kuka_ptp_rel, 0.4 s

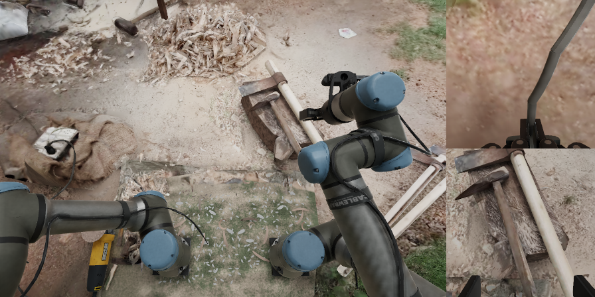R joints -72 -54 -113 -77 83 16, 376 -285 429, 47 0 -88, 0 -100 0, 88. L joints 23 -126 -101 -41 87 83, -106 858 -18, 7 4 -100, 51 -86 0, 8. Camera -82 12 1035, 50 2 -87, 1 -100 -2

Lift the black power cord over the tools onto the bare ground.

L: PTP_REL {A1 0.04, A2 0.55, A3 -7.23, A4 5.94, A5 -0.05, A6 13.17}
L: GRIP(0.0)
